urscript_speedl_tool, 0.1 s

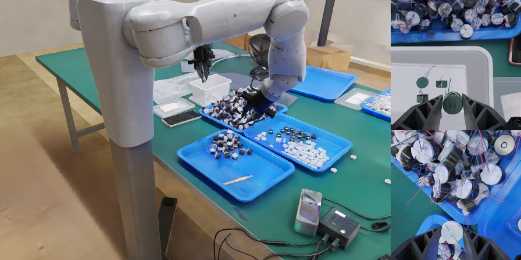R 185 567 1033, -43 85 30, 83 51 -24, 18. L 38 531 1355, 15 97 -19, -76 0 -64, 18. Camera 651, 0 51 86, 100 0 0

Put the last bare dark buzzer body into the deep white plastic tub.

speedl(in_tool([-0.003, 0.047, -0.009, -0.24, -0.05, -0.12]), a=5) # right
rq_move(255) # right
speedl(in_tool([-0.025, -0.036, 0.014, -0.03, -0.35, 0.06]), a=5) # left
rq_move(255) # left
